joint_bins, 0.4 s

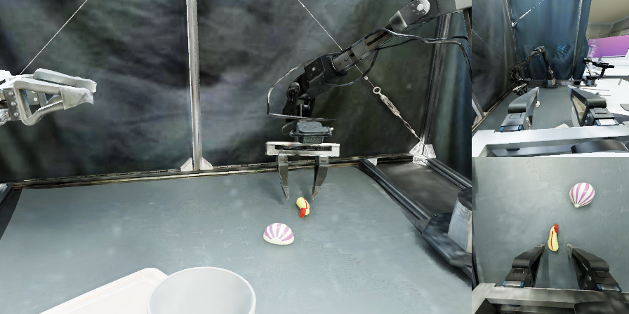R joints -51 19 17 19 70 -142, 225 -198 31, -40 8 -91, 15 99 2, 46. L joints 1 -57 69 2 -19 -5, 7 173 317, -1 -99 11, -100 1 5, 62. Camera -592 82 454, 92 -16 -37, -17 -99 0

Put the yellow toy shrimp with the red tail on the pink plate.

128 128 128 128 128 128 187 128 128 128 128 128 128 255
